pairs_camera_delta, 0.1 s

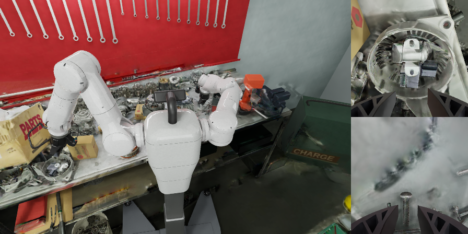R 222 -106 1545, 3 48 88, 61 -70 36, 19. L -588 181 1006, -37 68 63, -3 67 -74, 39. Camera 958, 0 -76 -65

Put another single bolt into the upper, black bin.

R: position x=+1 y=+10 z=+21 rotation rx=+0.5 ry=-0.4 rz=-0.3 grip=+1 | L: position x=+0 y=+0 z=+0 grip=+1
